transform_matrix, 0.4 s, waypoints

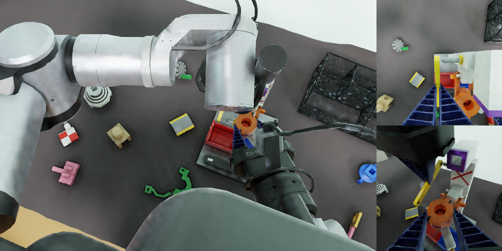R 392 -1 165, 75 55 -37, 59 -81 -2, 44. L 436 57 182, 32 0 -95, 0 -100 0, 7. Camera 114 21 892, 30 12 -95, 36 -93 0
right matrix: 0.303 0.590 0.748 0.392 0.204 -0.807 0.554 -0.001 0.931 -0.015 -0.365 0.165; gripper: 0.044
left matrix: 0.946 -0.002 0.324 0.436 -0.003 -1.000 0.003 0.057 0.324 -0.003 -0.946 0.182; gripper: 0.007

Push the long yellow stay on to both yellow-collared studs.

right matrix: 0.303 0.592 0.747 0.392 0.203 -0.806 0.556 0.000 0.931 -0.017 -0.364 0.166; gripper: 0.033
left matrix: 0.946 0.002 0.323 0.438 0.000 -1.000 0.007 0.052 0.323 -0.007 -0.946 0.182; gripper: 0.000
